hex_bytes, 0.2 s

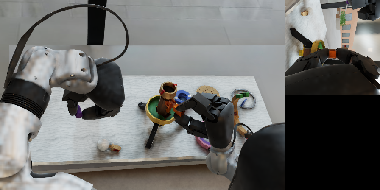R 160 614 459, -92 16 35, -12 -98 12, 11, tips -18 90 121, -16 109 113, -53 60 56. L -40 570 404, -49 86 12, 87 48 12, 11, tips 1 73 125, 0 90 128, 42 40 58. Camera 780, 11 78 62, 99 -14 0

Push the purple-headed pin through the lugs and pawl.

800800800800800800FFF8008008008008008008008008007D582577288B7DF88EFFF800800800800800800800800800
